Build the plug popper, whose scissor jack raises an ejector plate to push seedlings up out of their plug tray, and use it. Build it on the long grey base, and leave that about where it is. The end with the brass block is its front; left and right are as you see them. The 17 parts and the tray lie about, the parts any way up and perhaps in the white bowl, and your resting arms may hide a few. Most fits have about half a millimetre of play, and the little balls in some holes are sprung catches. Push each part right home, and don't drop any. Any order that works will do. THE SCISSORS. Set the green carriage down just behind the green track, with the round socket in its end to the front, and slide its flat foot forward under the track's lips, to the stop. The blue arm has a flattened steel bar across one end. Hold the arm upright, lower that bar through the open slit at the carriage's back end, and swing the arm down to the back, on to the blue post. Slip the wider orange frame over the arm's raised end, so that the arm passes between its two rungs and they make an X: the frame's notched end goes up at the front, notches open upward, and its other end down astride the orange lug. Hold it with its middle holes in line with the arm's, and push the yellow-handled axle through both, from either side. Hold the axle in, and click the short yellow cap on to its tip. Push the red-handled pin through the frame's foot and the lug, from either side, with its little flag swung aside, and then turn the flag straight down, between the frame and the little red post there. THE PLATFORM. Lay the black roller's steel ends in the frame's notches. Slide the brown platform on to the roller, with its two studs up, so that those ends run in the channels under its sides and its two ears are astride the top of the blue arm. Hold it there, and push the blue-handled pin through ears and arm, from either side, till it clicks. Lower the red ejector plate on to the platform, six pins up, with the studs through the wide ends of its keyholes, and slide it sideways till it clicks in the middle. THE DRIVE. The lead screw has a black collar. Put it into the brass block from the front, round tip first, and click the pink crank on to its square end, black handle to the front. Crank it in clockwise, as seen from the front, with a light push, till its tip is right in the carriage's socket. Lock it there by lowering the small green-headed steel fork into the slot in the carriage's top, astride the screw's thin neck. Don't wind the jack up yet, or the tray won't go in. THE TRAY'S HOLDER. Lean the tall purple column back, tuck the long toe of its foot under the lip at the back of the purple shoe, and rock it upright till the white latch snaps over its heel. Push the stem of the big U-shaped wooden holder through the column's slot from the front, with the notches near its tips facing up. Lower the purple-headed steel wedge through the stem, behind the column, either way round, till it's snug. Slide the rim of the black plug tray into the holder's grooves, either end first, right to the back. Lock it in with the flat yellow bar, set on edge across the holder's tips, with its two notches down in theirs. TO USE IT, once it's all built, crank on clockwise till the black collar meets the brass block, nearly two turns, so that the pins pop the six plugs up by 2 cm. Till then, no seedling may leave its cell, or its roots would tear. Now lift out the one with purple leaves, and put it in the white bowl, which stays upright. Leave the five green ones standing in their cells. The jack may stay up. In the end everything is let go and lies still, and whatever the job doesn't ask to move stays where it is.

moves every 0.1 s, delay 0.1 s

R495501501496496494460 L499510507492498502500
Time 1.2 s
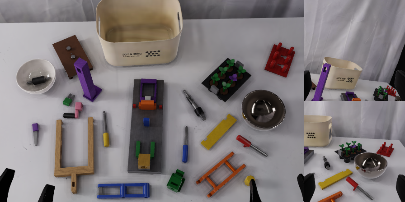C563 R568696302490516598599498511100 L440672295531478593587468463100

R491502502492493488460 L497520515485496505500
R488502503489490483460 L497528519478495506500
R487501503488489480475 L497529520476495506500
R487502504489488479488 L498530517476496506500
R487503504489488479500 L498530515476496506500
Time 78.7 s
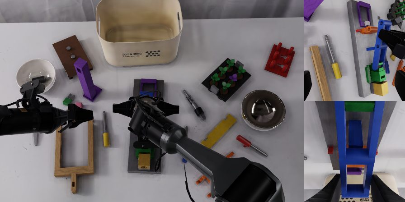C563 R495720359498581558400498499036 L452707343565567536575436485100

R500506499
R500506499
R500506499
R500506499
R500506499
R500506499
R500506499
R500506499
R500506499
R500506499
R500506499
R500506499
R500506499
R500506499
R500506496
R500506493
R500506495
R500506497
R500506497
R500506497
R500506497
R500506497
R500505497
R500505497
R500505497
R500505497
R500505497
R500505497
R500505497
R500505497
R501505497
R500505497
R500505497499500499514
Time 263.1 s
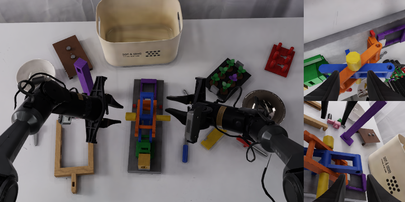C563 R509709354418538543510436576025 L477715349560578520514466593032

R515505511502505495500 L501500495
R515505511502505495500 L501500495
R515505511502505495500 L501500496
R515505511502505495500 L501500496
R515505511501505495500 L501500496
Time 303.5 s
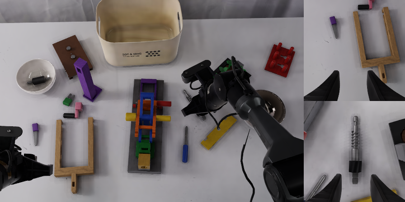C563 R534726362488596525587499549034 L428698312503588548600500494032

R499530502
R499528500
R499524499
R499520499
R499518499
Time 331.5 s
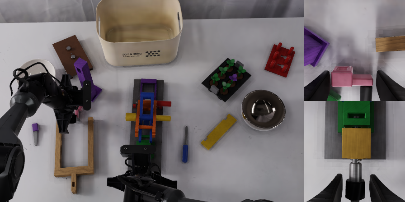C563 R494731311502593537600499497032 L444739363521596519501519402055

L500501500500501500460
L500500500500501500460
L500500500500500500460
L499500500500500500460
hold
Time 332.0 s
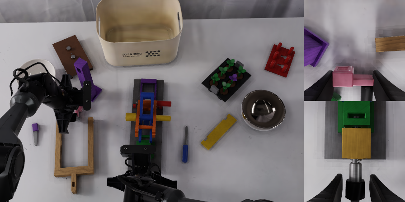C563 R494731311502593537600499497032 L445739363521596519501519402045

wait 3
R499481495 L494483493
R498462490501500501500 L489465486
R506466491498503502500 L490452488503500500490
R516479495494507502500 L492447495506500500490
R523493499491510502500 L494450499508500500490
R530503499488512501500 L505457494506496499490
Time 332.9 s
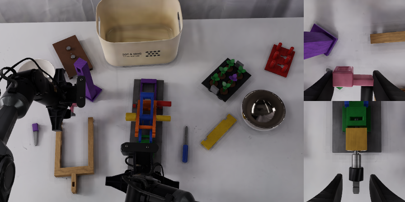C563 R495721309499594535600504494032 L443725361522594524501525403045

R533508498487513501500 L515462489503492498490
R530510497487512500500 L519470487501490498490
R527509495487512501500 L527478481498488497490
R526508494487512502500 L530483477496485496490
R525507493488511502500 L529486477495484496490
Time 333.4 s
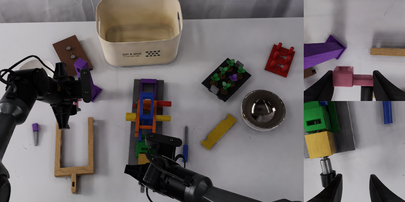C563 R506723309501598520597504477032 L450713358522593530512528405045

R524507492487512503500 L529486475495483495490
R523507491486513504500 L529487474494481495490
R520506491488512504500 L525489476495483496490
R519505491488512504500 L525490474495482496490
R519505490487513505500 L525491472494481496490
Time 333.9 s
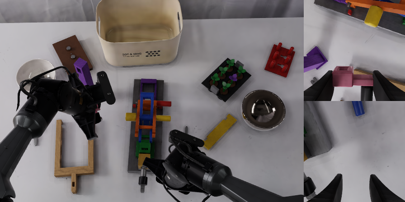C563 R514726307498600505591504460032 L464709348522593529535520409045

R515504491488511505500 L520493476495484497490
R514503490488512506500 L520495474495483497490
R513502489488514508500 L521496471494481497490
R511502491489512506500 L517496476496484497490
R510501491489512508500 L517498474495482497490
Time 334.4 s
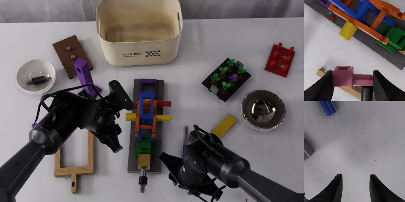C563 R520727305489599492582505443032 L474708338520594527556512418045

R509500491489514509500 L518500471495480497490
R507500492491511507500 L513499478496483498490
R506499493490512508500 L514501475496483498490
R506499494490514510500 L515503472495481498490
R505499494491511509500 L511502477496484499490
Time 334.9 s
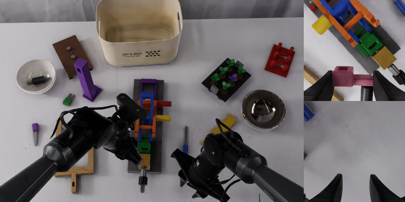C563 R524727303477596484571505429032 L482709327518595524574504432045

R504497495492512510500 L511504475496482500490
R503496496491514511500 L511506471496480500490
R502497496493512509500 L507504477497483500490
R501496498493513510500 L508506475497482500490
R502495499493514511500 L508508472497480500490
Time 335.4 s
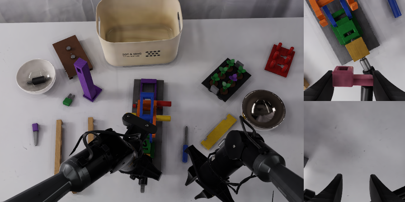C563 R526727303463591481556506417032 L489713316513597522587499452045

R501495500494511509500 L505506478498483501490
R501494501494513511500 L505508475498482501490
R502493503494515512500 L506511472499480502490
R501494502495512510500 L503509478499483502490
R501493504496513511500 L502511475500482502490
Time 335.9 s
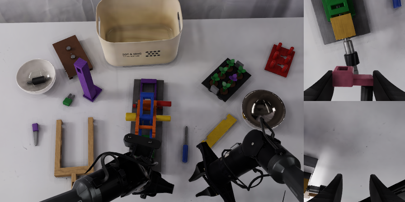C563 R527725304448584485538506408032 L493717304508598521597498474045

R502492506496515512500 L501514472500479502490
R502493504496512510500 L500511478501483502490
R502493506497512511500 L500518490501487502490
R502492507497512511500 L499522500501492502490
R502492507498512511500 L500525503502494501490
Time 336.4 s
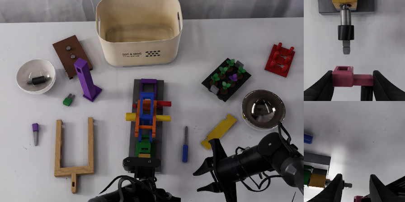C563 R529724307437577492519506402032 L495723295502598521600499495045

R504491509498514511500 L501516504502496500490
R505491510498515511500 L501507504
R505491510498514510500 L501501504
R503492509499511509500 L501499503
R503492507500509508500 L500499503
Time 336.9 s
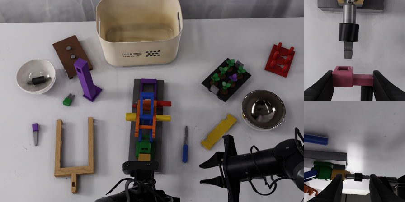C563 R531722311428570505499506400032 L495728295500598521600500500045

R503493506500508508500 L500499503
R503493506500508508500 L500499503
R503493506500508507500 L500499503
R502493505500506506500 L500499503
R500495503499504505500 L500499503
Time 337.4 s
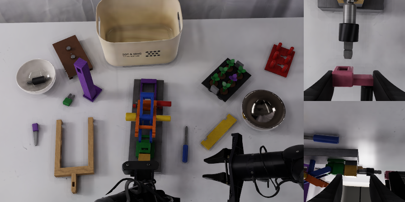C563 R533720314425565514487506401032 L495728295500598521600500500045

R499496501499502504500 L500499503
R498496500499501504500 L500499503
R498497500499500503500
R497497499499500503500
R497497499499500503500
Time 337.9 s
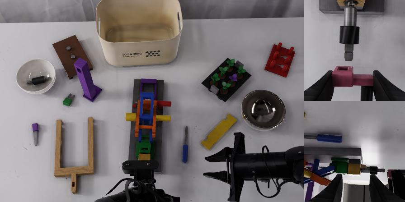C563 R534720315425564516484505401032 L494728296500597522600500500045

R497497499499500503500
R497497499499500503500
R497497499499500503500
R498497499
hold
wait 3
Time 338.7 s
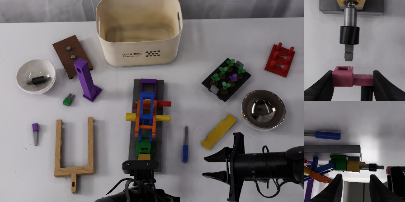C563 R533719315423562515484504401032 L494728296500597522600500500045

L502502502499500499490
L504503504498501498490
L506504505498501496490
L506503504498501496490
L505502502498500497490
L502501501
hold
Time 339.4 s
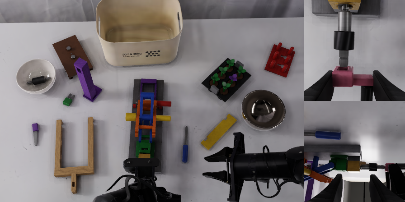C563 R533719315423562515484504401032 L496729298503598521600497499045

hold
L502499500
L502499500
hold
hold
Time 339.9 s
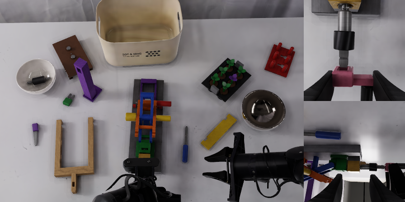C563 R533719315423562515484504401032 L496729298503598520600497499045

hold
hold
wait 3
L500500503
L500500506
L500500506
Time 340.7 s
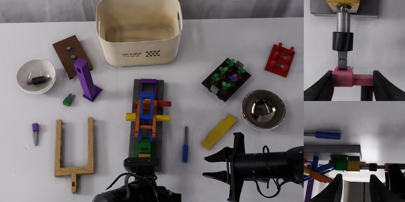C563 R533719315423562515484504401032 L496729298504598520600496499045

L500500507
L501500507
L501500506
L500500503
hold
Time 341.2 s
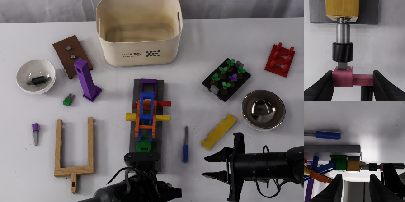C563 R533719315423562515484504401032 L496729301504598520600496499045

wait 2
L500500504501500500490
L500500507503500500490
L500500510504500499490
L501500512505500499490
L501499511505500499490
L501499510504500499490
